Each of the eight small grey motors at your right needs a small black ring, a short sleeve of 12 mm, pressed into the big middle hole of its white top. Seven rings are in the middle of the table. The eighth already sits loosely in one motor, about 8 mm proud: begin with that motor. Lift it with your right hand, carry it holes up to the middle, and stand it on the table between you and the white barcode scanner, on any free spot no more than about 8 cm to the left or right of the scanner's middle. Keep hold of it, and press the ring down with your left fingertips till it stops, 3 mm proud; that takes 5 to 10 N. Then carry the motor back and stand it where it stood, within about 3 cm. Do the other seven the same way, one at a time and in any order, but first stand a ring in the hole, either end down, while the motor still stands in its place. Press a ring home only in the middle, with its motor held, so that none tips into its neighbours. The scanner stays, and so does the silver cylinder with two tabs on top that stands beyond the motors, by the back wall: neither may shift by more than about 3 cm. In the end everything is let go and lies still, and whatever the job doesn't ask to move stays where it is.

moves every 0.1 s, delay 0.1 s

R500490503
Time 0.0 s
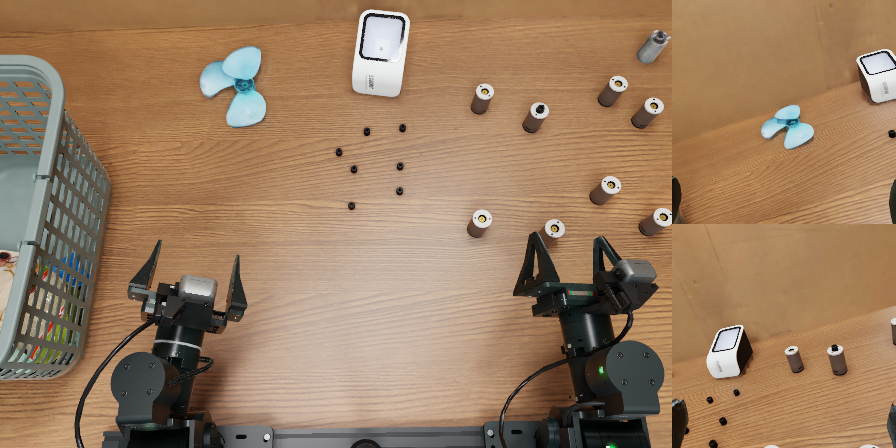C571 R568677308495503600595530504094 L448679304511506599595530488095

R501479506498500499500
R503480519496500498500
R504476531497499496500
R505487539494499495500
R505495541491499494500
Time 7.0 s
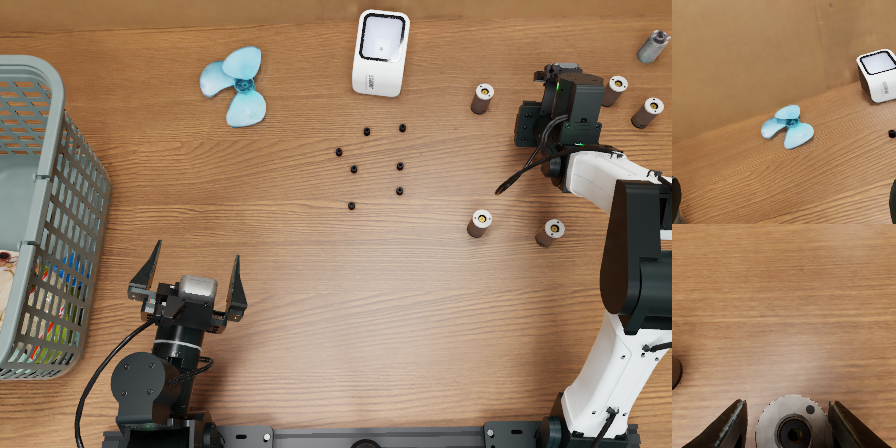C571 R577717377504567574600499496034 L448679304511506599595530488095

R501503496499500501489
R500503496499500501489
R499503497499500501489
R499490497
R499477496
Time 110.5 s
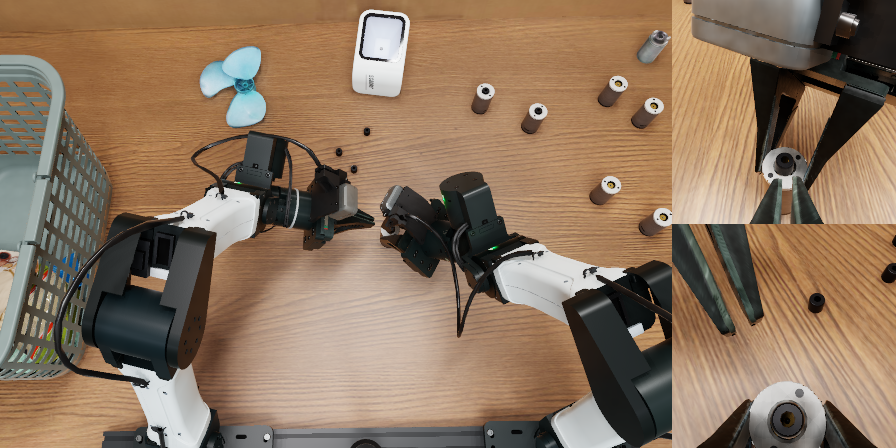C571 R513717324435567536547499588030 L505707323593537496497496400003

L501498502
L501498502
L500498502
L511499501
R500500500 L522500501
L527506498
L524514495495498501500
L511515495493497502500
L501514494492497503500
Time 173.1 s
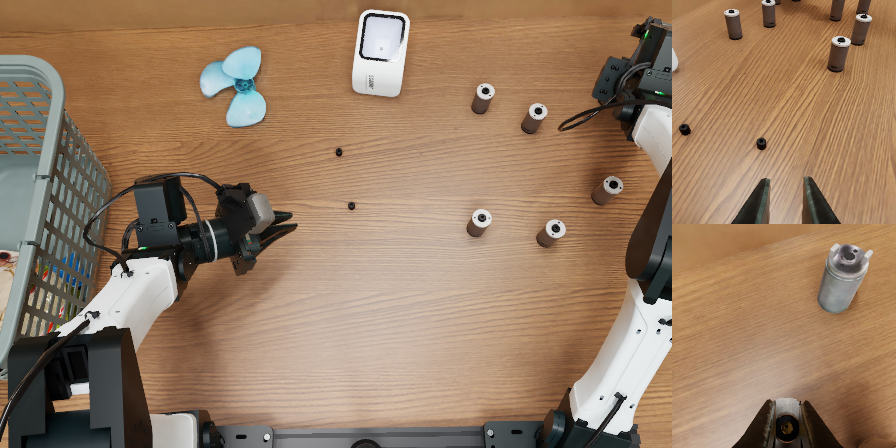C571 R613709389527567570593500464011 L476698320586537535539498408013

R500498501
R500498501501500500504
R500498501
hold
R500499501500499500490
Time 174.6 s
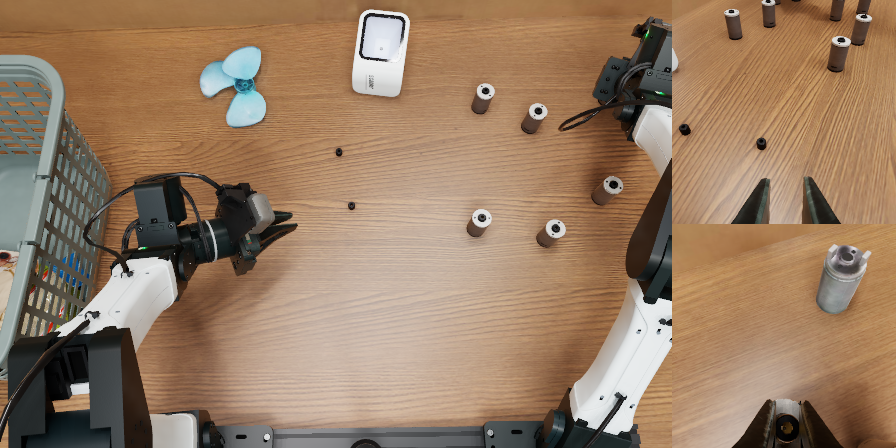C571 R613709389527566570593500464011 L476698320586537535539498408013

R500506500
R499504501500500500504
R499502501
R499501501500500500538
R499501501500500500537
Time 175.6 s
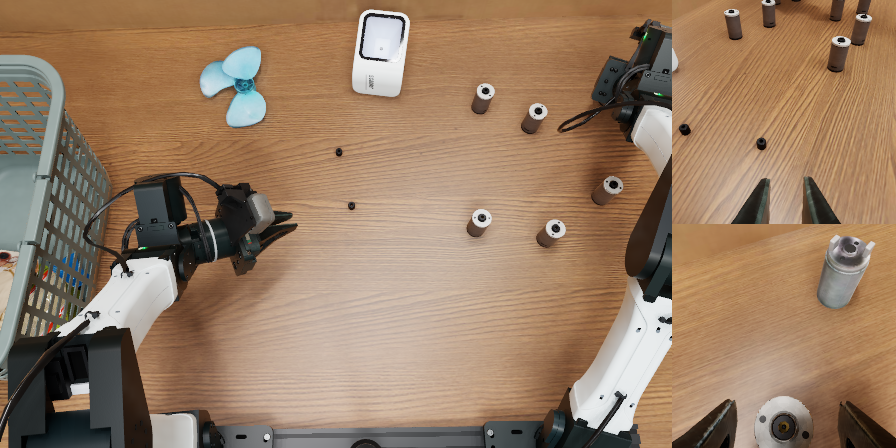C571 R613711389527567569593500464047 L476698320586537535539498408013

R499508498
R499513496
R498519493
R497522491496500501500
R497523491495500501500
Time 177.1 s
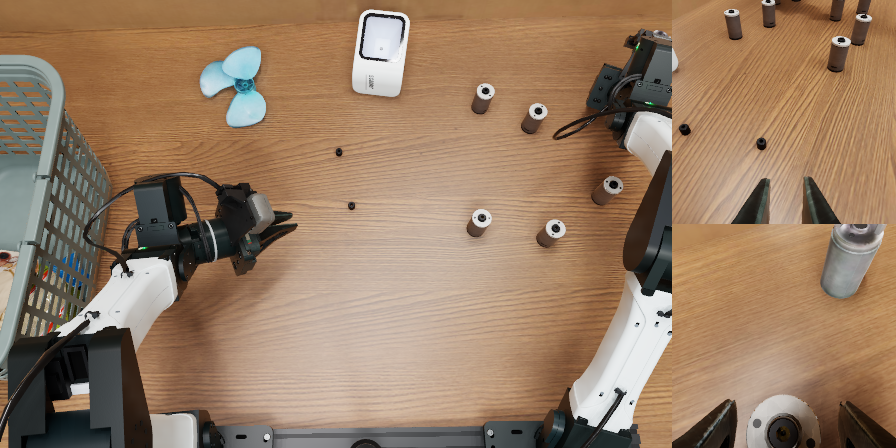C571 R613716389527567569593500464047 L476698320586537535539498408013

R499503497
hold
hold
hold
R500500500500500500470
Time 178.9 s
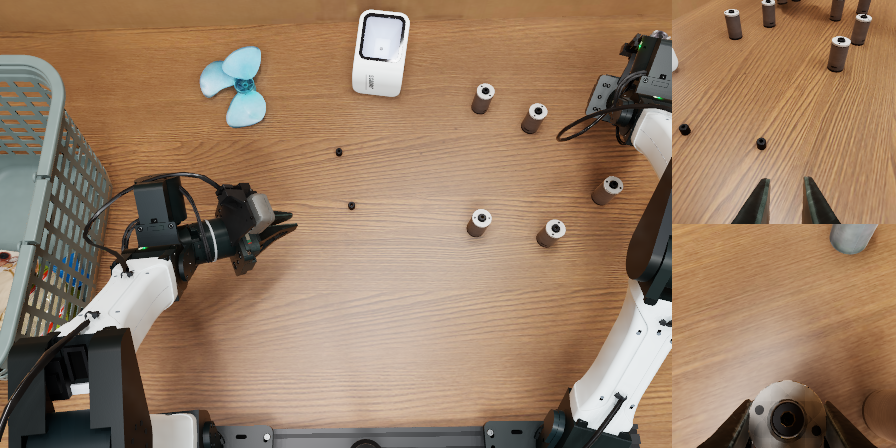C571 R610715382521576562595499469030 L476698320586537535539498408013

R491428507512490497490
R482436498510488497490
R474440492509486497490
R468447487508485498490
R463456485507484498490
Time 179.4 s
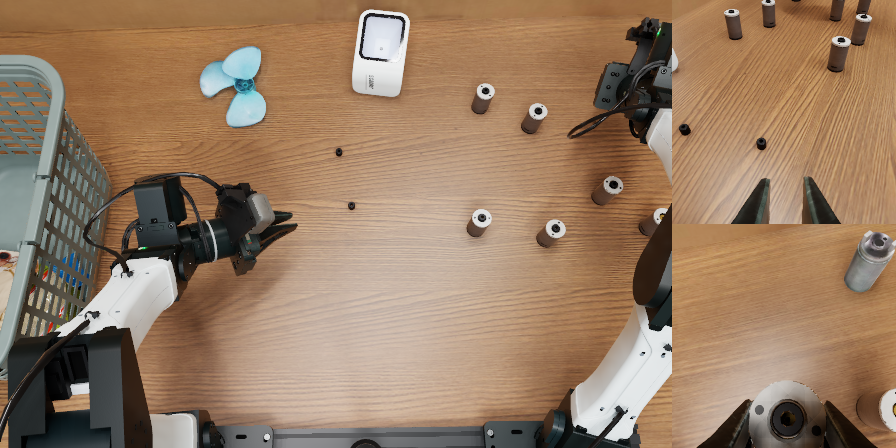C571 R605700380514572568598500479030 L476698320586537535539498408013

R457465484507482498490
R455470483506481499490
R456472484507481499490
R457472484508482499490
R457474484508481499490
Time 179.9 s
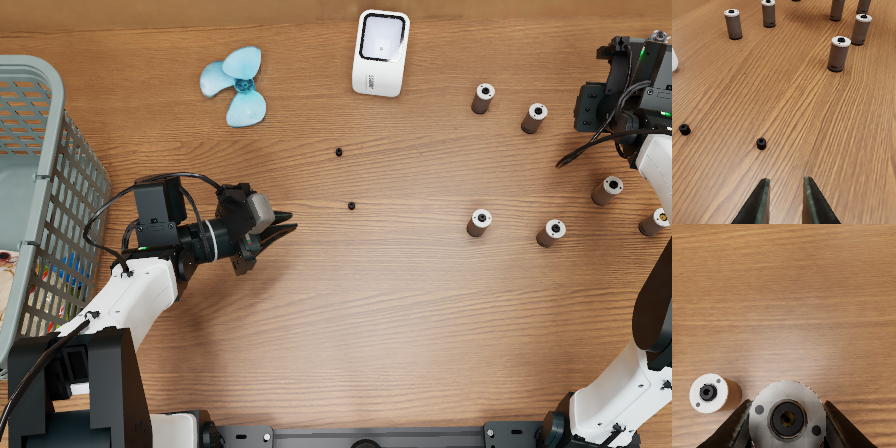C571 R592697371502573568600501496030 L476698320586537535539498408013

R457475484508481499490
R457477484508480499490
R456479484508480499490
R456480484509480499490
R456481483509480500490
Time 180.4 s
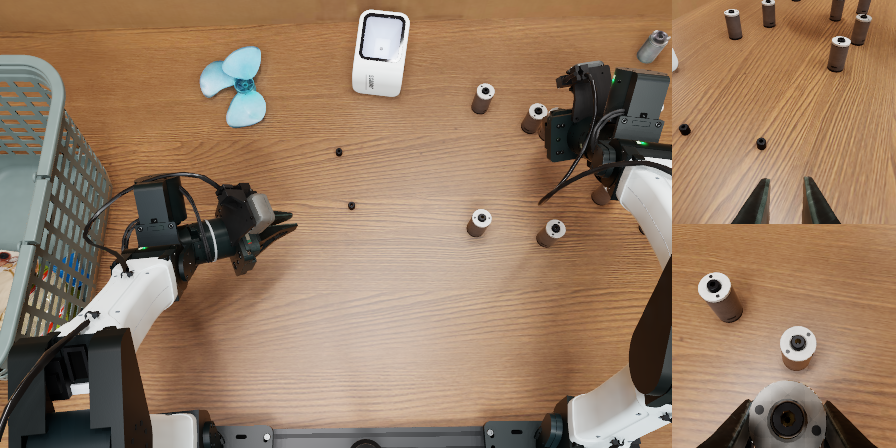C571 R576698361485573567598502520030 L476698320586537535539498408013

R457481482508480500490
R457481482508480500490
R457481483508480500490
R456483482508480501490
R457483482508480501490
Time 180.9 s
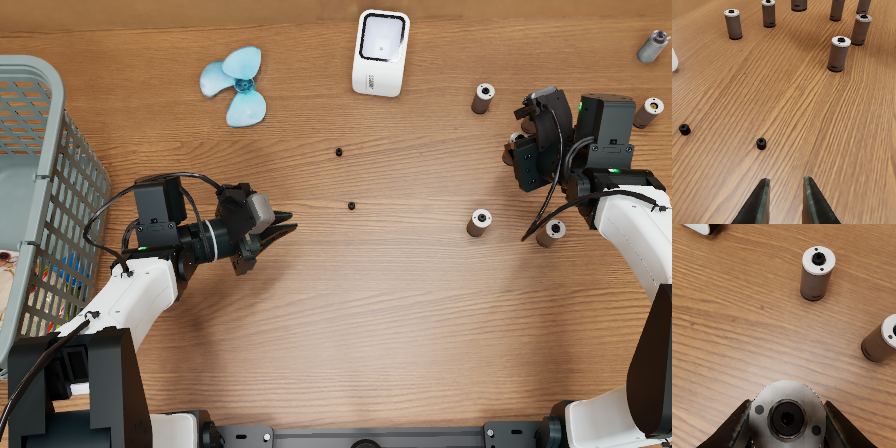C571 R562700352472572563592502539030 L476698320586537535539498408013

R457484481507480501490
R457484481508481501490
R457485481508481502490
R457487480507481502490
R457487480507482502490
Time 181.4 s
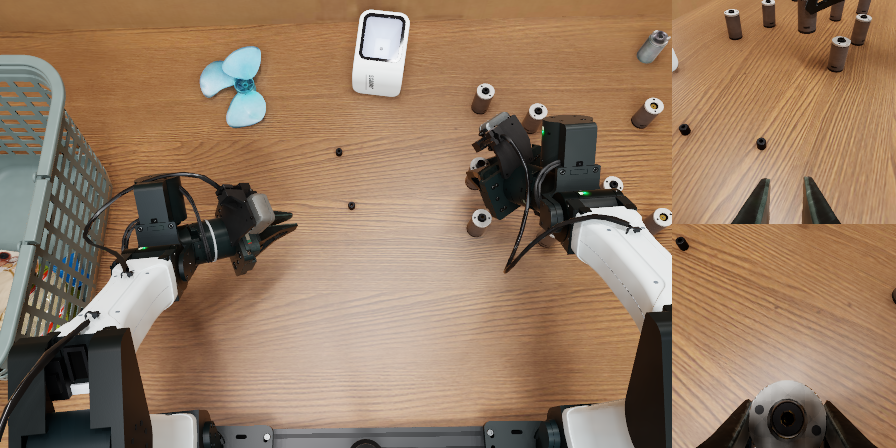C571 R546702342457572555580502560030 L476698320586537535539498408013

R457487480507482502490 L511502502500505500493
R458488480507483503490 L523504503500510499493
R459489481507483503490 L532505506500516499500
R459491480506484503490 L536505507500520499500
R459493480506484503490 L537504508502522499500
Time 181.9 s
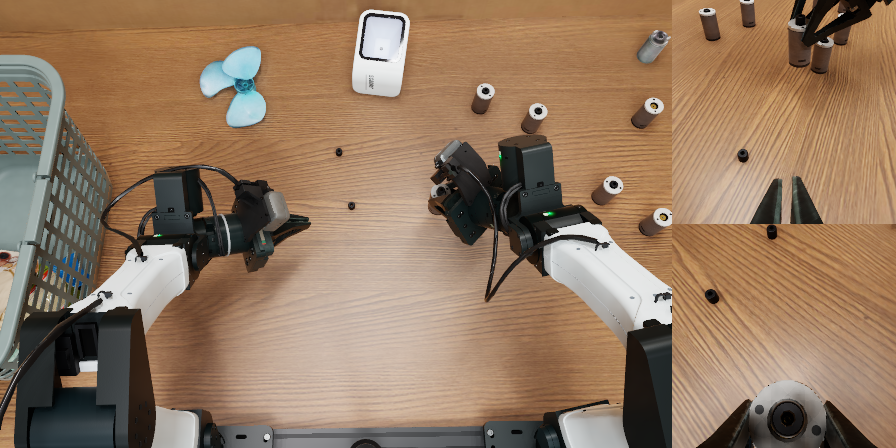C571 R531705333447572545566502575030 L483699320589538525529494404003

R459495480506485503490 L537503509505522499500
R464498482505487503490 L531503507506519499500
R468501484504488503490 L525503506506515499500
R476504489503491503490 L520504505506512498500
R482507492502492503490 L519505505505510498500
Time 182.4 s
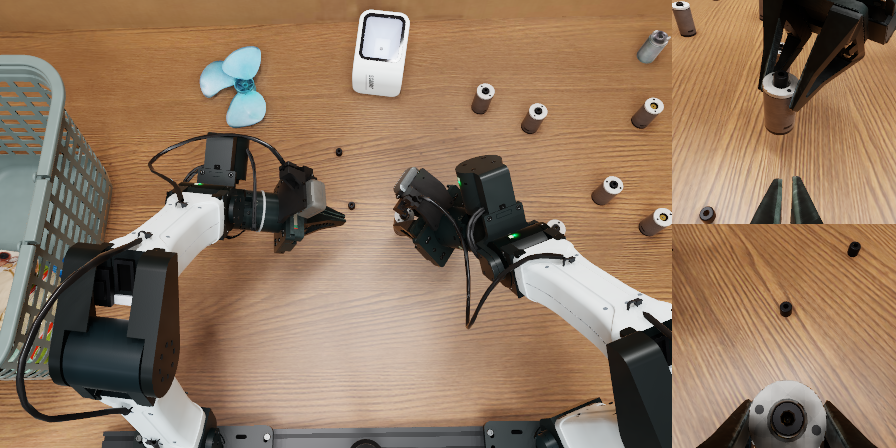C571 R518707325439569539553500585030 L495701322592538503505493400003

R488510494501494502490 L518506503503507498500
R490510496502494502490 L518507503502505499500
R491509497502495502490 L516508503501503499500
R492508498502496502490 L513509503
R492505498502496503490 L511509502
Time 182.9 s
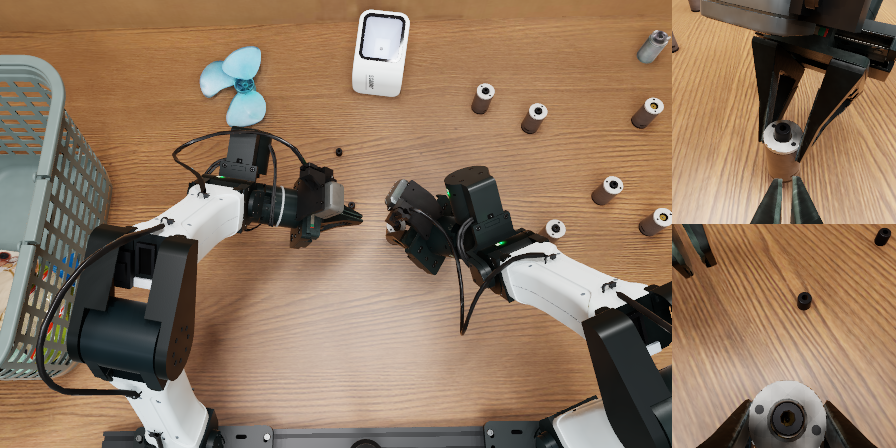C571 R516713324438569537551500586030 L500703323593537497498499400003

R492501499502496502490 L507509501497500500500
R493500498502496502490 L507511499496500500500
R492500499502496503490 L507513498496500501500
R492502499502496503490 L508515496495500501500
R493504498501496502490 L508516495495500501500
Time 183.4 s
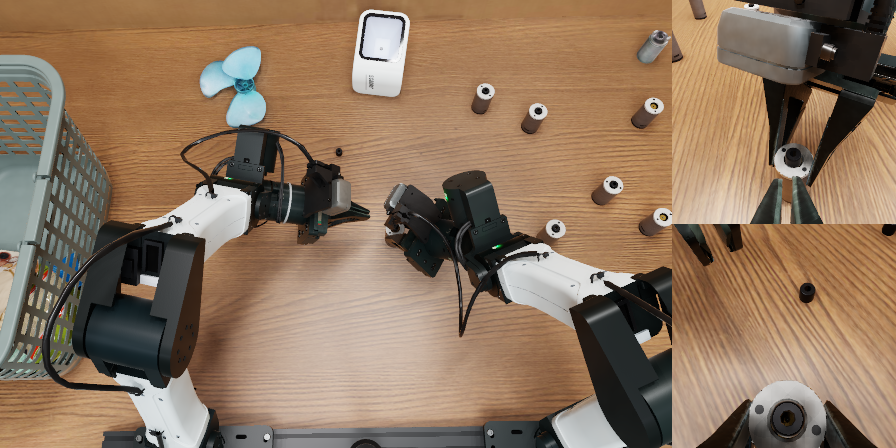C571 R515717324438569536550500587030 L504703325593536498497502400003

R494501498501497502490 L505517495494500502500
R495501497501497501490 L503516495494500502500
R495501497 L502514496495500502500
R495501497 L502513496495500502500
R495501497 L502513496496500502500
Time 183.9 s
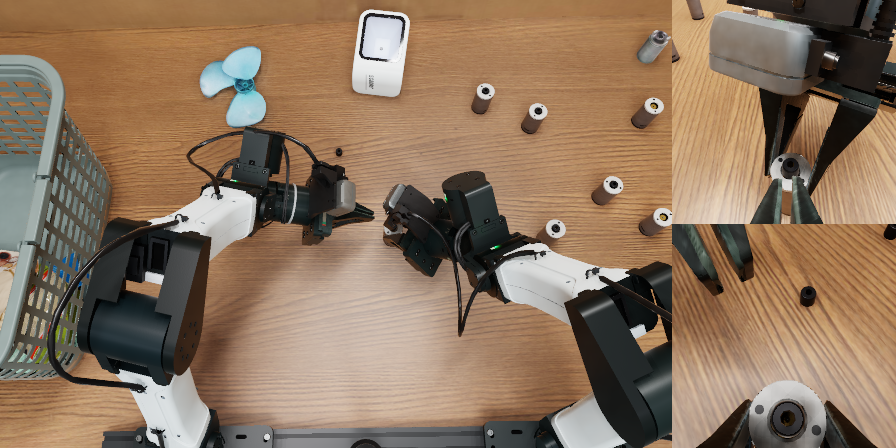C571 R515717324437568537550499587030 L505704325594535498497501400003

R496501497 L502513496496500502500
R496501497 L501510497497499502500
R497501497 L500507498
R498501497 L500504499
R499501497 L500502499
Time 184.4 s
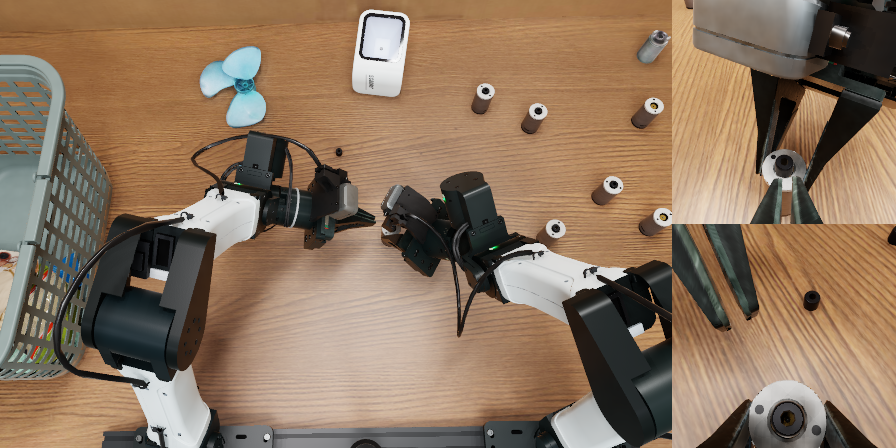C571 R514717324436567536548499588030 L505707324593537497498497400003

R499501498
hold
hold
hold
L511500500
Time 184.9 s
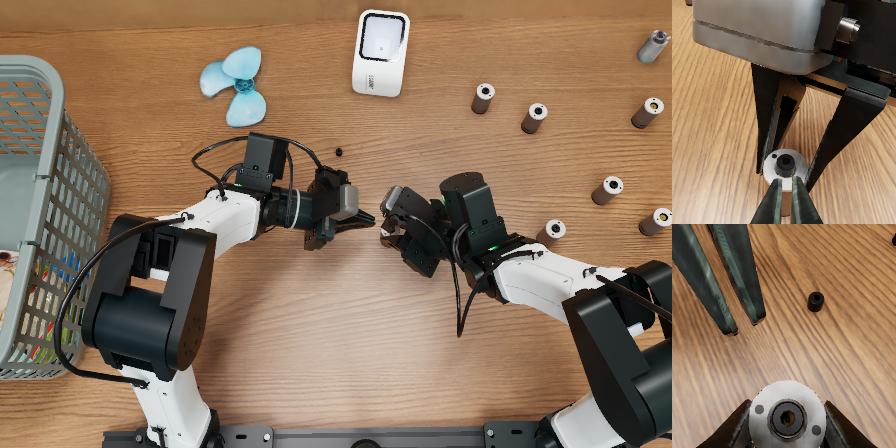C571 R514717324435567536547499588030 L505707323593537497498497400003

R501500500 L522501500
L526506497
L523513496494499501500
L512512498494498502500
L504508500494498502500
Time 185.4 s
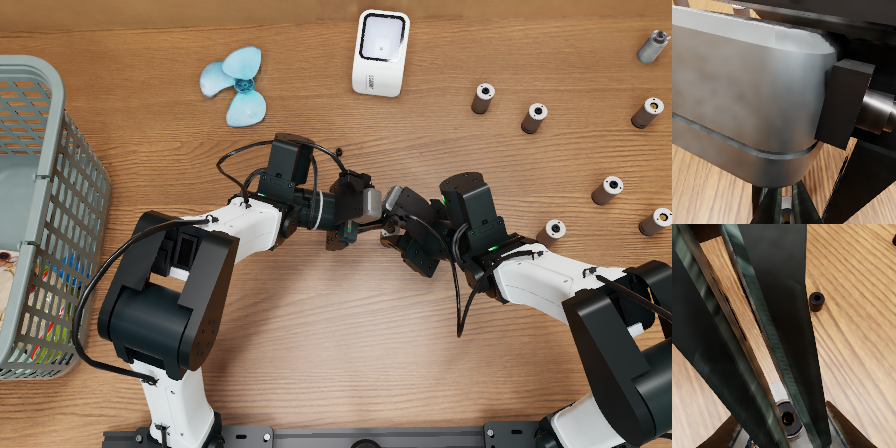C571 R514717324435567536547499588030 L514708323593536496496501400003

L500502502497498501500
L499501502
L499500502
L499501502
L499505502
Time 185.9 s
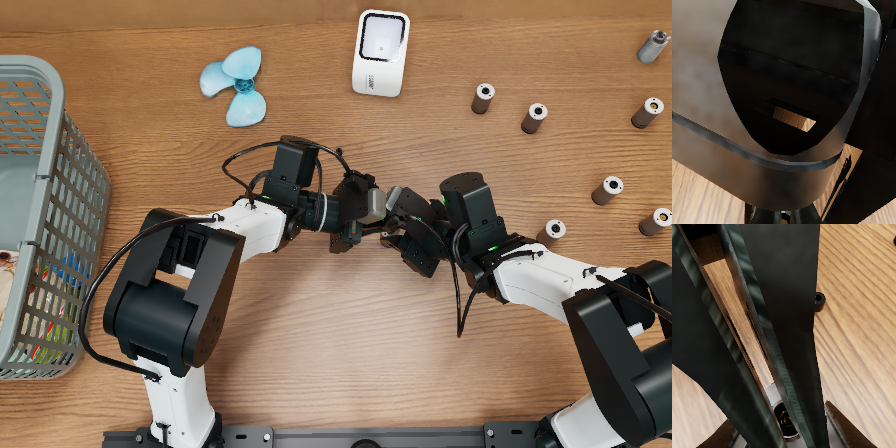C571 R514717324435567536547499588030 L515710323593537496497497400003

L499509501
L499511501
L497513499
L496515498
L495517497498499502500
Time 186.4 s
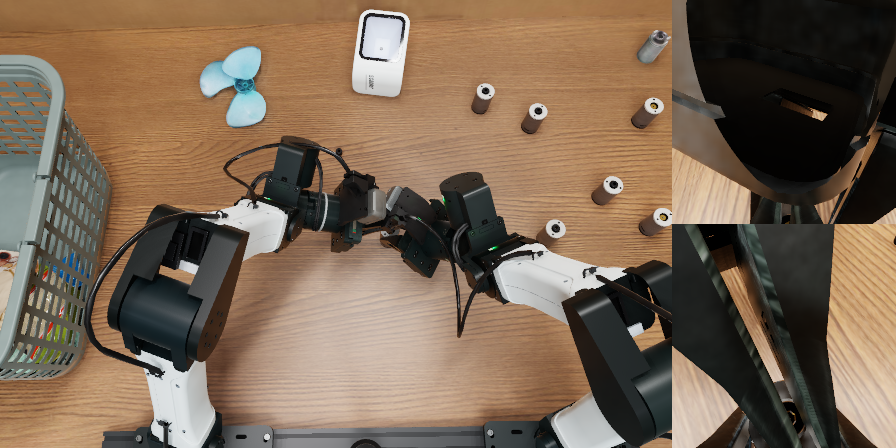C571 R514717324435567535547499588030 L515711324594535496497499400003

L495516497498499502500
L495514497497499503500
L495514498497499503500
L495514498497498503500
L495514498497499503500
L495514497497499503500
L496513497497499503500
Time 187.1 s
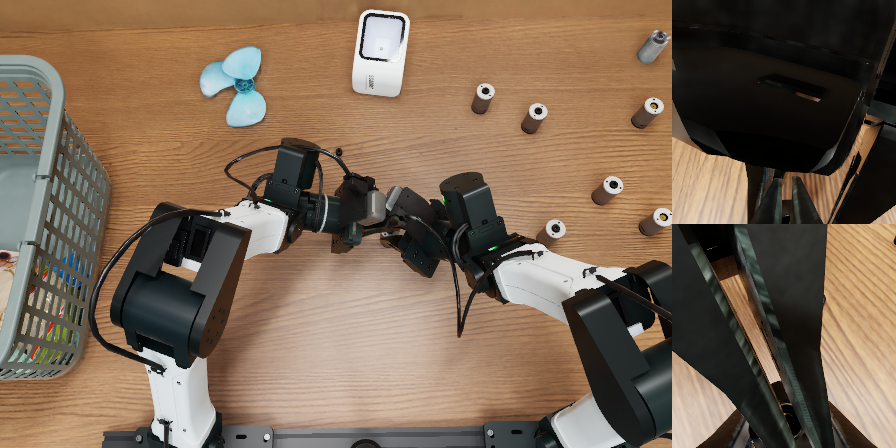C571 R514717324435567535547499588030 L516712323594534496496499400003

L497511498498499503500
L497510498498499503500
L497510498498499503500
L497510498498498503500
L497510499498498503500
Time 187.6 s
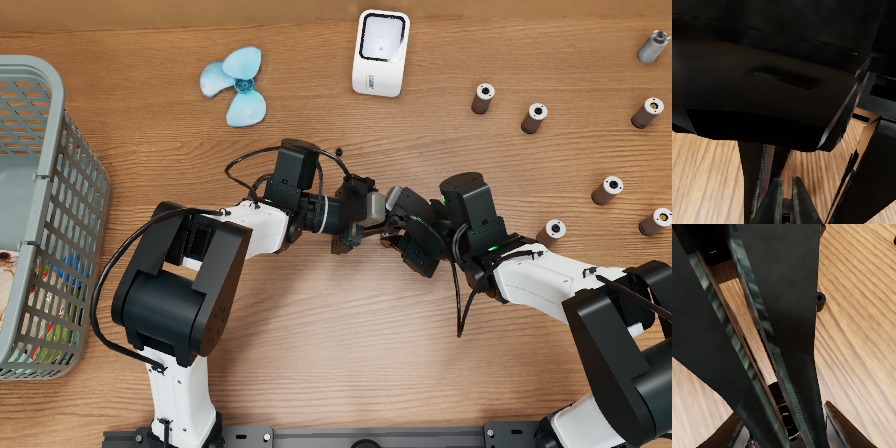C571 R514717324435567535547499588030 L516712323594534495495499400003

L500497498498498503507
L502486499498499503507
L502482501498498503500
R501498501 L497477504502498501506
R501496502 L494473506504499500506
R502494503 L491470506504500498500
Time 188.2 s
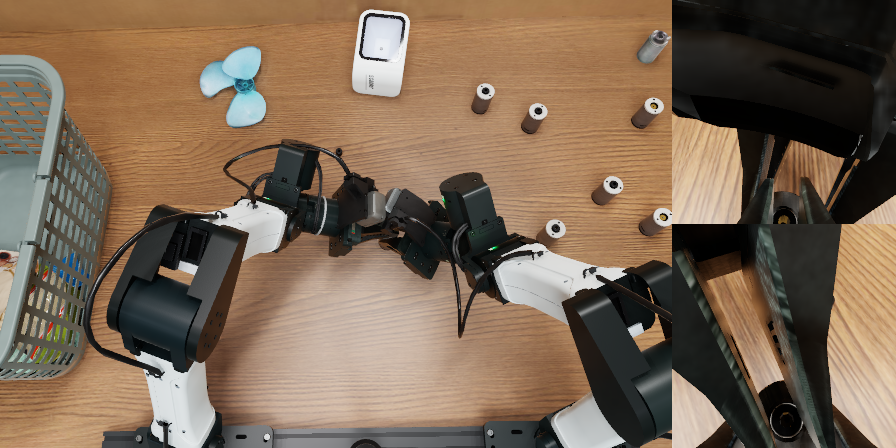C571 R513717323434567533545500589030 L514712322592539495498493400011

R502493505502503499490 L494466506507501496500
R501492507502503500490 L495464507509502494500
R502491508503503500490 L497462508510502494500
R501490508503503500490 L498460508510503493500
R501489508503503500490 L498458509511503493500
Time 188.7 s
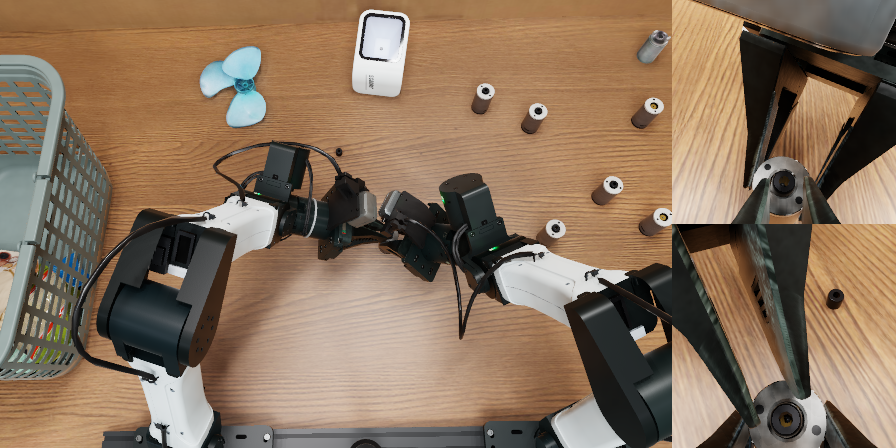C571 R513717321434568532544501590030 L510713320590542494500487401013

R501488508503503500490 L498456511512503492500
R500489509503503500490 L501456514513502492500
R499488509504502501490 L504455516514502491500
R499489510504502501490 L506455515514502491500
R499489510504502501490 L506456515514502491500
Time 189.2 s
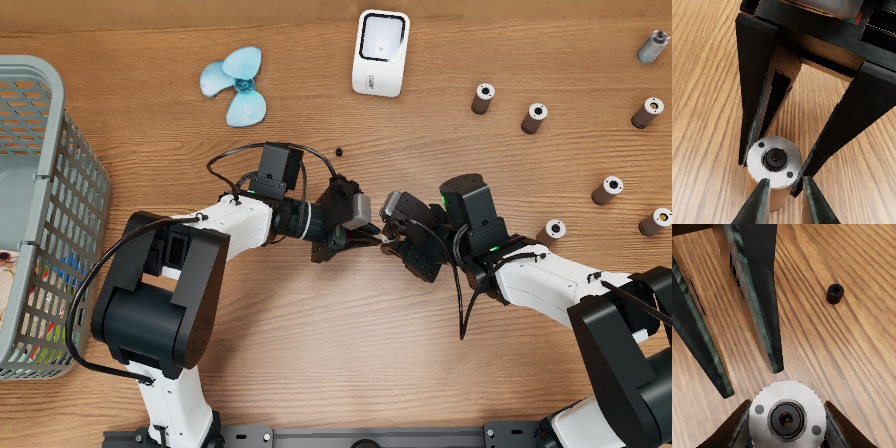C571 R514717321435569531545501589030 L507713319590543493500485401013

R498489509504502501490 L506456515513502491500
R498489508504501501490 L506457515513502491500
R497490507503500502490 L505462513512502492500
R496490505502499502490 L503474507508502494500
R496493502 L501488502503501497500
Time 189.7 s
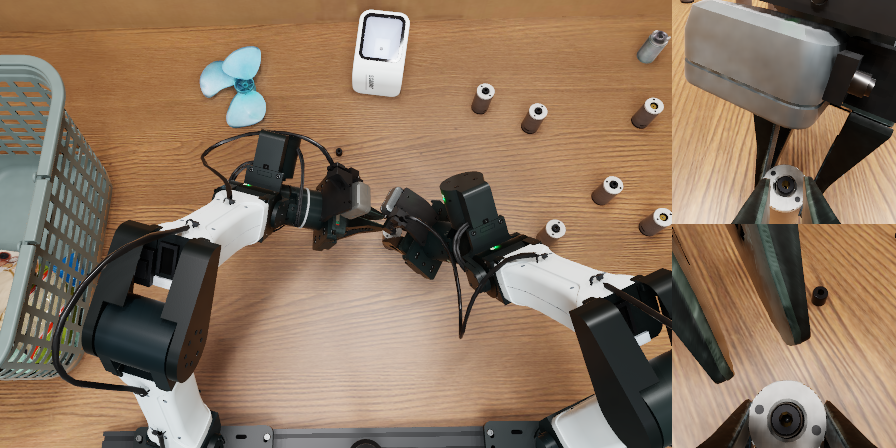C571 R514716323437569535547499588030 L509704323592538496498495400013

R497496500 L500497500
R498499499
R498499499
R498499499
hold
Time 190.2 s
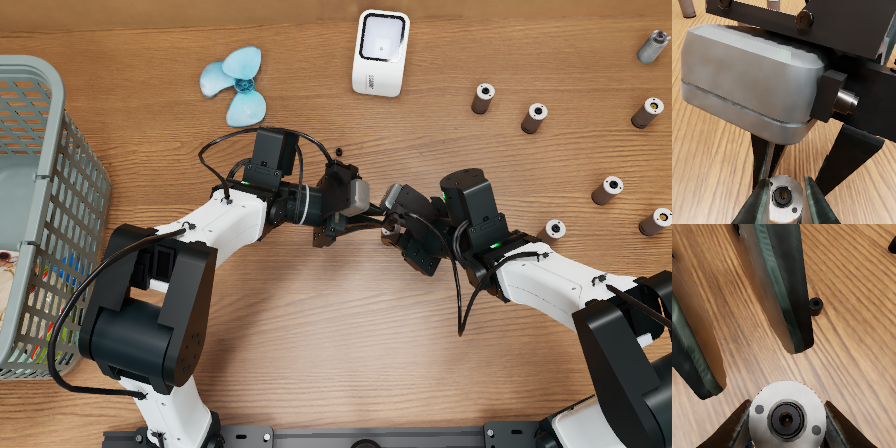C571 R514714324436568535547498588030 L509702323593537496497496400013

hold
hold
hold
hold
R506493503500502500490 L488497501
R511484506500504500490 L475495501
